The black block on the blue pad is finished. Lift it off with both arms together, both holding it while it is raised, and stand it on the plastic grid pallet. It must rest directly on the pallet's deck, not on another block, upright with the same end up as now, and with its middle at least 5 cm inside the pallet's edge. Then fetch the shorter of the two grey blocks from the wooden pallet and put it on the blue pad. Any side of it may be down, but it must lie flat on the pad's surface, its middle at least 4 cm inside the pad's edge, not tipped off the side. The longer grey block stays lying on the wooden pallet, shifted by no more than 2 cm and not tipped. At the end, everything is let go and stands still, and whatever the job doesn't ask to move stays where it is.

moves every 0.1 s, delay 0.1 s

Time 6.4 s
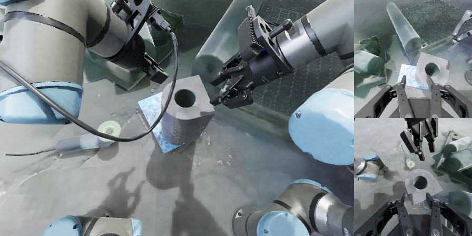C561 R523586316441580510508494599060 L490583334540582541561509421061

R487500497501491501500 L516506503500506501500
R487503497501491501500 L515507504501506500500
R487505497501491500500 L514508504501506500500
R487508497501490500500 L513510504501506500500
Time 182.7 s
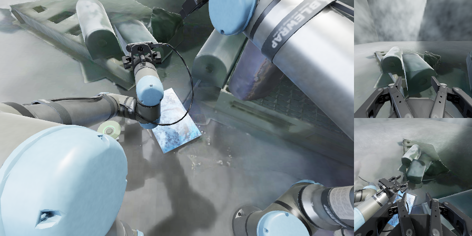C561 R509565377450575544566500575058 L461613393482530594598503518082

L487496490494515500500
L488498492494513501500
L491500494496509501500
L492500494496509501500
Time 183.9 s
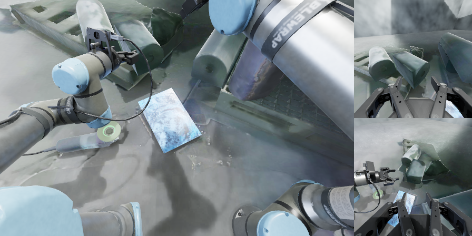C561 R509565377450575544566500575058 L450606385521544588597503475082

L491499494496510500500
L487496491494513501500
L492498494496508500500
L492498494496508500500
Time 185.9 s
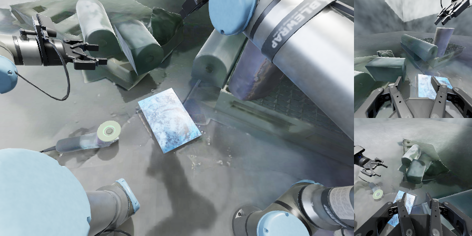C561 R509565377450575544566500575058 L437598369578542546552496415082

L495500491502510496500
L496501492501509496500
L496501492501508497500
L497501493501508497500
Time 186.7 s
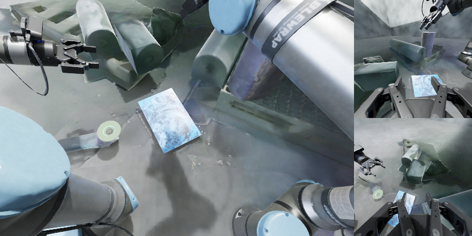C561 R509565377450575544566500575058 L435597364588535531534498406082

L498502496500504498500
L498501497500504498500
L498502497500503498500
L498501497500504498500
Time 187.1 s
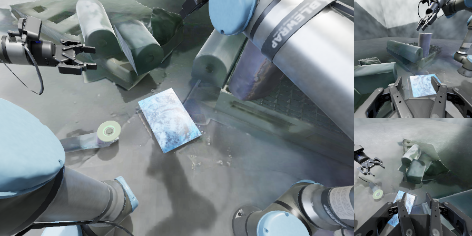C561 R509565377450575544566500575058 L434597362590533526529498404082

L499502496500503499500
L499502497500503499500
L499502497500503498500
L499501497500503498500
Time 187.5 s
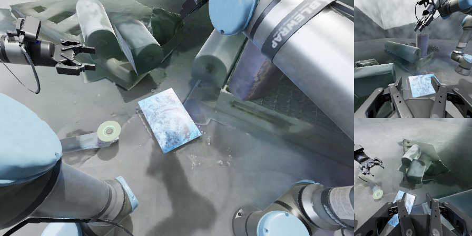C561 R509565377450575544566500575058 L434597361592533523525498403082

L499501497500503498500
L499502497
L498502498500502498500
L498501497500502499500
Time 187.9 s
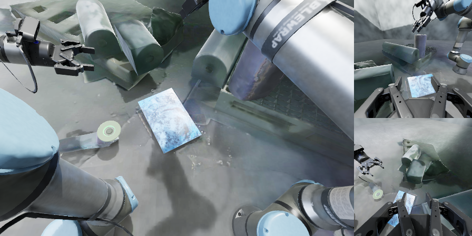C561 R509565377450575544566500575058 L433597361593531521522499403082

L499501497500503498500
L499501497499503499500
L499502497499503498500
L499502498
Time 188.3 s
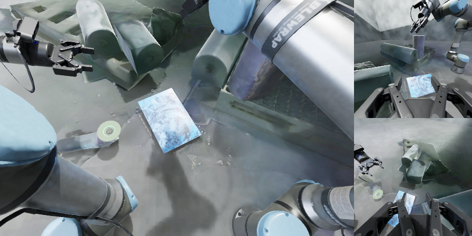C561 R509565377450575544566500575058 L433596360594531518519499402082

L500502499
hold
hold
hold
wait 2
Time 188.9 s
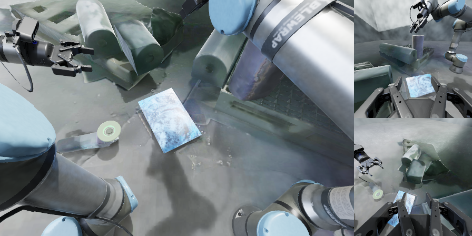C561 R509565377450575544566500575058 L432597359594530517518498402082

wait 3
L502499501501499499500
L506495504502498498500
L512489509503496495500
L518483514504494493500
L523479519505492491500
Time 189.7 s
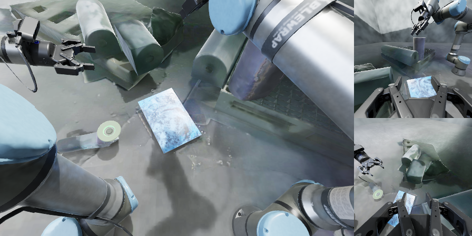C561 R509565377450575544566500575058 L436594362595524521522500402082

L525475523506490490500
L526472527507488489500
L524472529507485488500
L522473531506483488500
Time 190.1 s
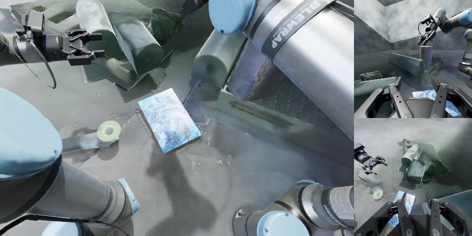C561 R509565377450575544566500575058 L445585371593509536536503407082

L518476532505481489500
L513481532504479491500
L509487530502478493500
L504492528500477494500
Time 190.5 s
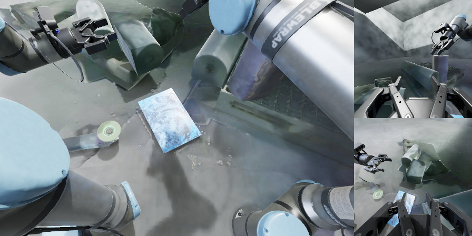C561 R509565377450575544566500575058 L450578382581496559559500419082

L500499525499477497500
L496505521497476499500
L493512516496477501500
L491516512494479502500
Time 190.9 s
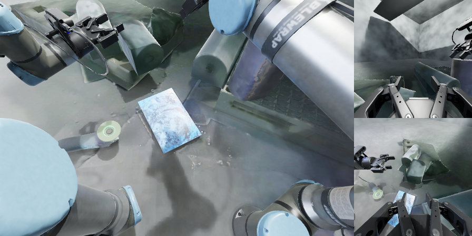C561 R509565377450575544566500575058 L450579391560496580580496440082

L490519507494481504500
L489520502493482505500
L490521498493484505500
L490519496493487505500
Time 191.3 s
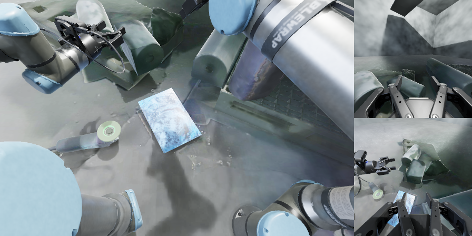C561 R509565377450575544566500575058 L446587392540506591592497460082

L492516496494490505500
L494512496496492504500
L497507497497495503500
L499503498
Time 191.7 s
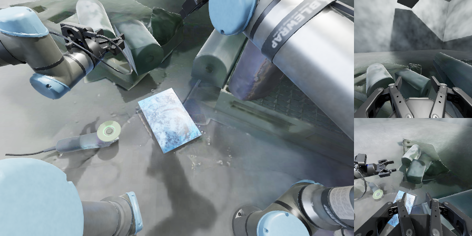C561 R509565377450575544566500575058 L443592391529514595596500471082

hold
hold
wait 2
L503503500501497500500
L506508501501494500500
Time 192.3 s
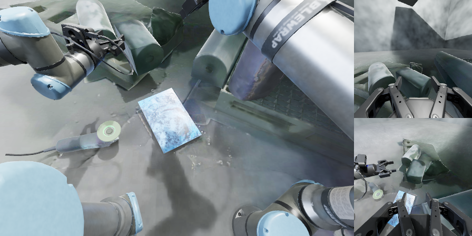C561 R509565377450575544566500575058 L443592391528514595596500471082

L510513500501492500500
L510513501500492500500
L510513500500492500500
L508511501500493500500
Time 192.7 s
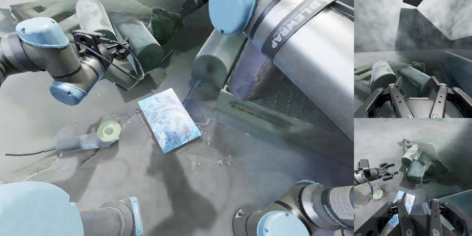C561 R509565377450575544566500575058 L446597391518514597598501481082

L508512500501493500500
L508513501501492499500
L510514501500491499500
L509515501500491500500
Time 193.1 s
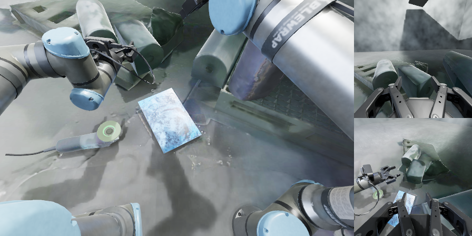C561 R509565377450575544566500575058 L449601391509513599600500491082

L509514501500492500500
L509514500500492500500
L509514501500492500500
L510514500500492500500
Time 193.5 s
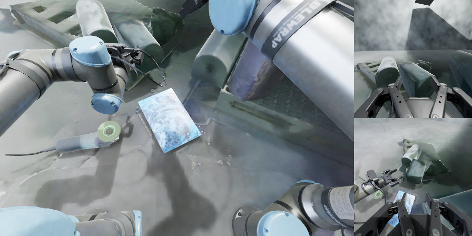C561 R509565377450575544566500575058 L453606391499513599600500501082

L509514501501492500500
L510514501500491500500
L506510501500494500500
L507509501500494500500
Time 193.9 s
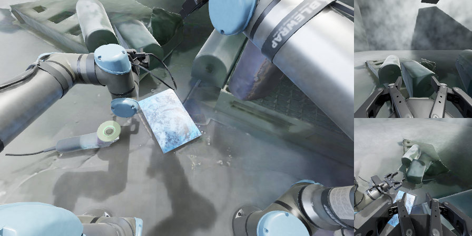C561 R509565377450575544566500575058 L456611392488513599599501512082

L506509501501494500500
L510514501501492500500
L509513501500492500500
L510513501500492500500
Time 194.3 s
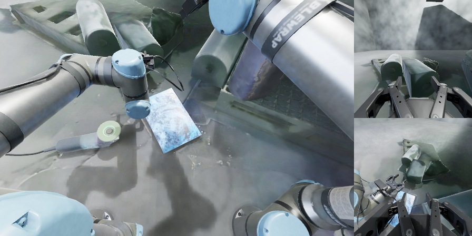C561 R509565377450575544566500575058 L458615392480512597598500520082

L506508501500494500500
L506510501501494500500
L506510501501494500500
L509514502501492500500
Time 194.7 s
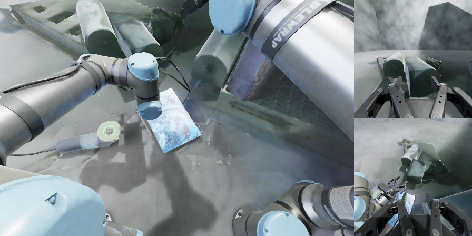C561 R509565377450575544566500575058 L461619392472511595596501528082

L509513502500492500500
L509514502500491500500
L506510501500494500500
L503510503500495500500
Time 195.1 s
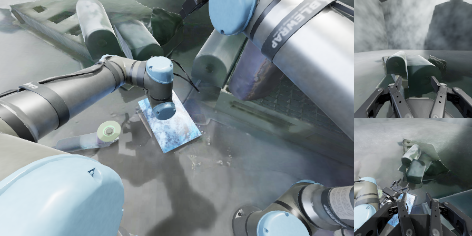C561 R509565377450575544566500575058 L464623392463511592593501538082

L501511505501496500500
L501515507501495500500
L500515507501495500500
L500515508500495500500
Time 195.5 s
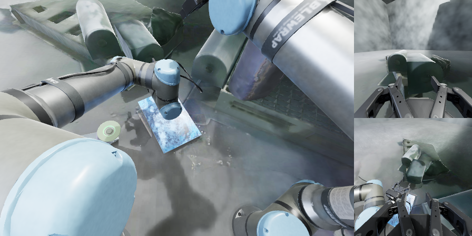C561 R509565377450575544566500575058 L464628394458510590591500542082

L500510505500497500500
L501504502
hold
hold
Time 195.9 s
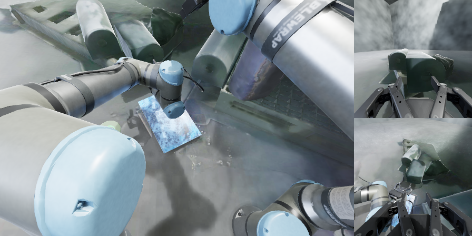C561 R509565377450575544566500575058 L464630395455510589589500545082

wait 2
L498503504
L496506507
L494509510
L494509510
L494509510
L494508509
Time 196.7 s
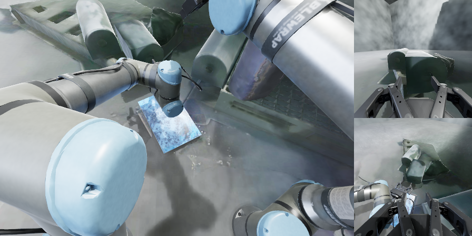C561 R509565377450575544566500575058 L462633399456510589589500545082

L495507507
L496506506
L496505506
L495505507
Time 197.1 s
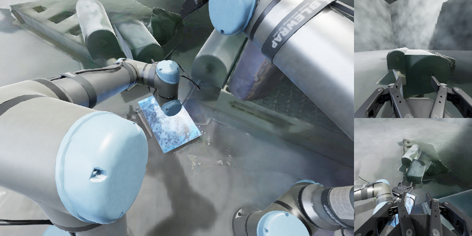C561 R509565377450575544566500575058 L461635401456510589589500545082

L496504506
L496504506
L497503505
L496504505
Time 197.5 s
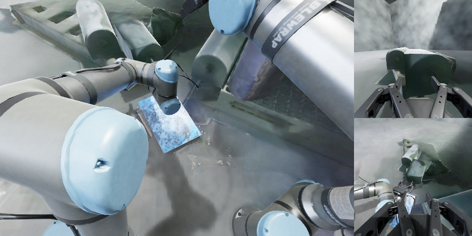C561 R509565377450575544566500575058 L460636403456510589589500545082

L497503504
L497503504
L498503503
L498503503
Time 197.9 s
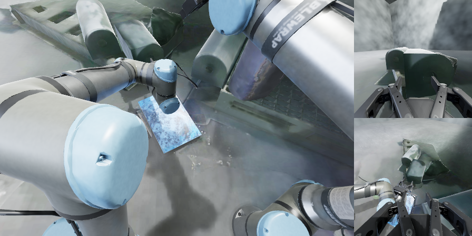C561 R509565377450575544566500575058 L459636404456510589589500545082

L498503503
L497502503
L497502503
L497502503
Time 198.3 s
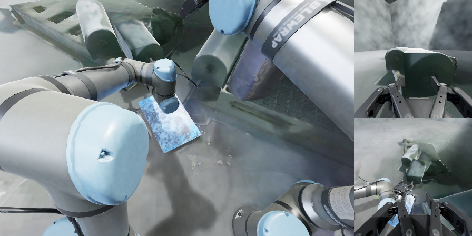C561 R509565377450575544566500575058 L459637405456510589589500545082

L498502503
L498503503
L498502503
L497502503
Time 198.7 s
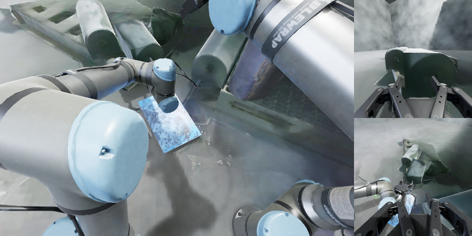C561 R509565377450575544566500575058 L458637406456510589589500545082

L497502503
L498502503
L499502502
L499501501
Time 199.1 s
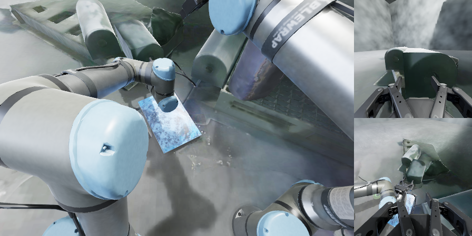C561 R509565377450575544566500575058 L458637406456510589589500545082

L499502500
L499502501
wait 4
L497501504
L496500507
L495500509501499500500
L497500506
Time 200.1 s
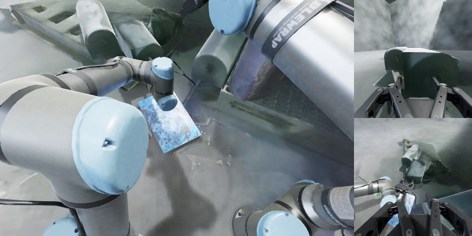C561 R509565377450575544566500575058 L457637409455510589589500545082

L496501506
L496500506
L496501507
L497501506
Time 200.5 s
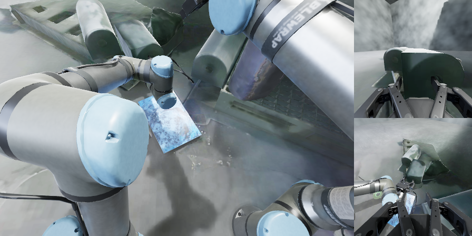C561 R509565377450575544566500575058 L456637411455509589589500545082

L497501504
L498500504
L498500504
L498500505
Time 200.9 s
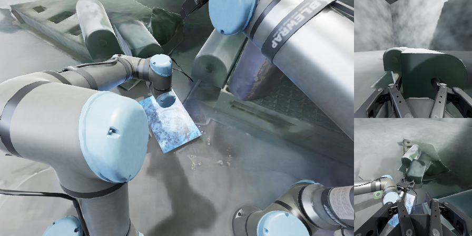C561 R509565377450575544566500575058 L455637413455509589589500545082

L497501504500499500500
L498501503
L498501502
L499501502
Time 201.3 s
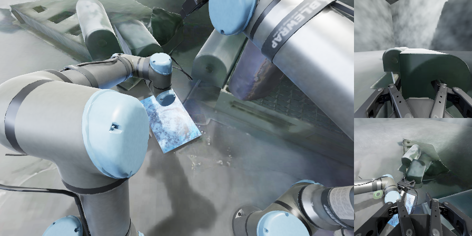C561 R509565377450575544566500575058 L454638414454509588589500546082

L498500503
L498500503
hold
L500500500
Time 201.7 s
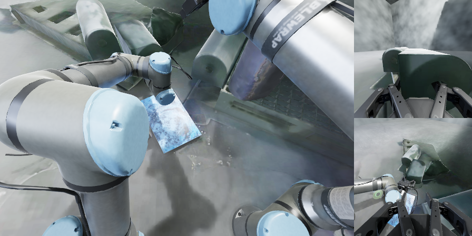C561 R509565377450575544566500575058 L454637415454509588589500546082

L500499500
L500497500
L500496500
L500495500
L500495500
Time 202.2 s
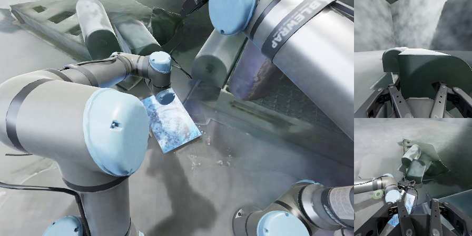C561 R509565377450575544566500575058 L454637415454509588589500546082

L500496500
L500496500
L500496500
L500496500
L500496500
L500497500
L500497500
L500497500
L500496500
L500496501
L500495501
L500494501
L500492502
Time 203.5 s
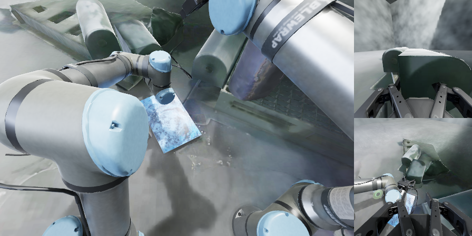C561 R509565377450575544566500575058 L454637415454510588589501546082

L499490503
L499488504
L499488504
L499490503
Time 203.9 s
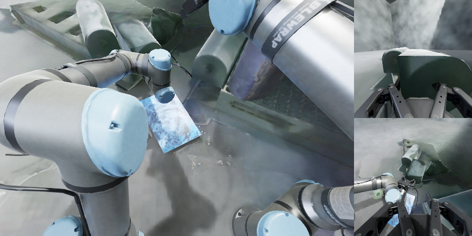C561 R509565377450575544566500575058 L453635416454510588589501546082

L499490503
L499491503
L499491503
L499493502
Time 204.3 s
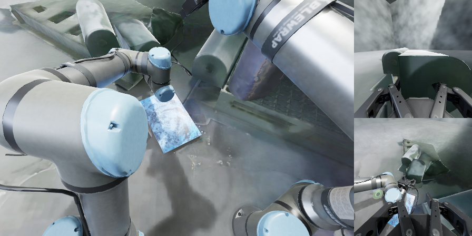C561 R509565377450575544566500575058 L453634416454510588589501546082

L499493502
L500494501
L500494501
L500494501
L500494501
L500494501
L500494501
L499494501
L498494501
L496494500502502499500
L494494499502503499500
L493494497502504500500
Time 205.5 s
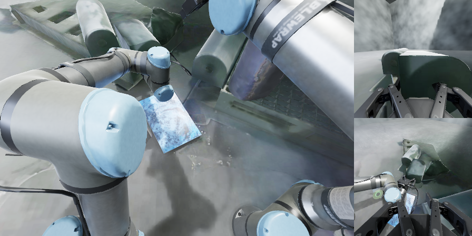C561 R509565377450575544566500575058 L452634416456510589590500544082

L494494497501504500500
L494494497501504500500
L494494498501504499500
L494494497502504500500
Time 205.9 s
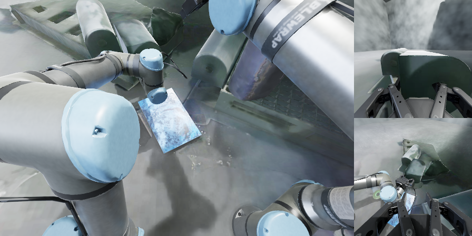C561 R509565377450575544566500575058 L450634415460510591592500540082

L493494497502504500500
L493493497502504500500
L494493498501504499500
L496493499501503500500
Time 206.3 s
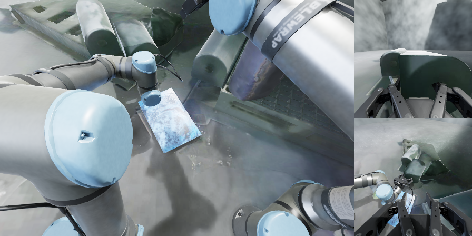C561 R509565377450575544566500575058 L448634414465510593594500535082

L497494499501503500500
L496494499502503500500
L496494499502503499500
L496493500502503500500
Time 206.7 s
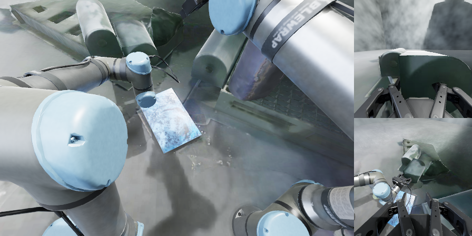C561 R509565377450575544566500575058 L446634413469510594595500531082

L497494499
L496494499501502500500
L497494499
L497493500502502499500
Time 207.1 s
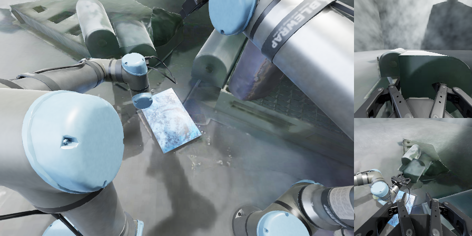C561 R509565377450575544566500575058 L445633413471510595596500529082

L498495499
L497494500502502500500
L498494500
L497493500501502500500
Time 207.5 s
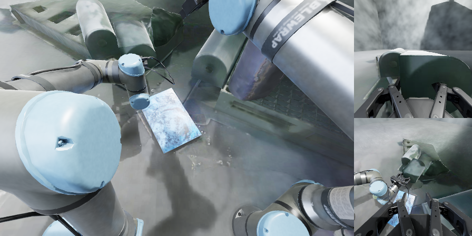C561 R509565377450575544566500575058 L444634412473510596596500527082

L499493500
L498494500
L499495500502502500500
L498495500
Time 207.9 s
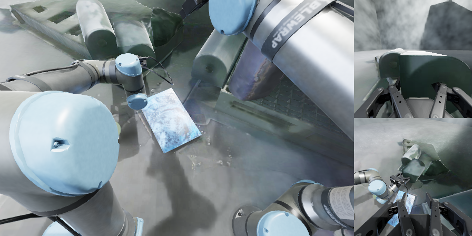C561 R509565377450575544566500575058 L443634412474510596597500526082

L498494500
L498493501501501500500
L498494500
L498494500501502500500
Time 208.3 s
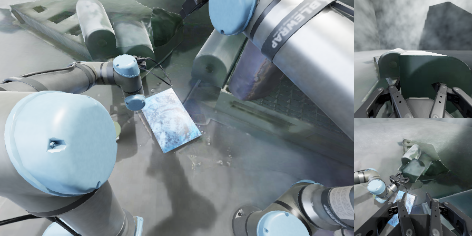C561 R509565377450575544566500575058 L443633412476510597597500524082

L499494500
L499494501
L500493501
L500493501
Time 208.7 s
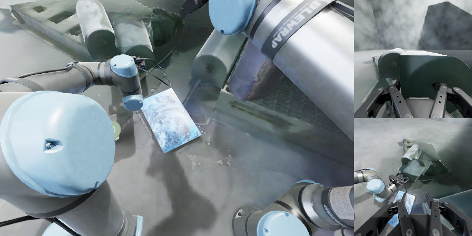C561 R509565377450575544566500575058 L442633411478510597597500523082

L500493501
L500494501
L501494501
L501494501
L501494501
L500494501
L500495501
L500495501
L500495501
L501496501
L502496501502499500500
L505496501502497500500
L508496502501496500500
L511495503501495499500
L511496503501494499500
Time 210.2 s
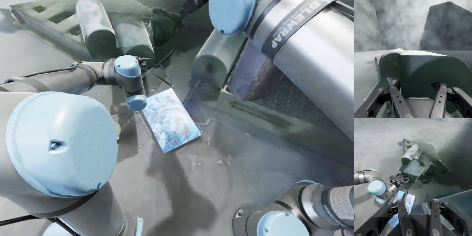C561 R509565377450575544566500575058 L444633411473510596596500527082

L512497503501494500500
L512497503501494500500
L508496503501496500500
L507497503501496499500
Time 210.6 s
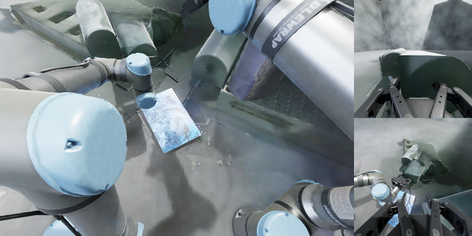C561 R509565377450575544566500575058 L448633412466510594594500534082

L507497503501496500500
L509497503501496500500
L508497503501496500500
L507497503501496500500
